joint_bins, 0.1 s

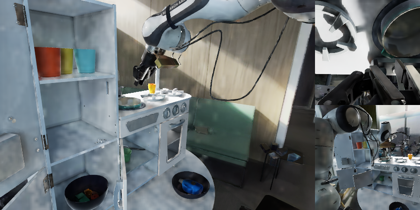R joints -6 14 3 -99 11 143 -21, 750 -29 545, 48 10 -87, -17 98 2, 31. Camera 56 490 677, 71 -66 -26, -67 -74 4

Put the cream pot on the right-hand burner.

129 127 127 127 125 127 131 90
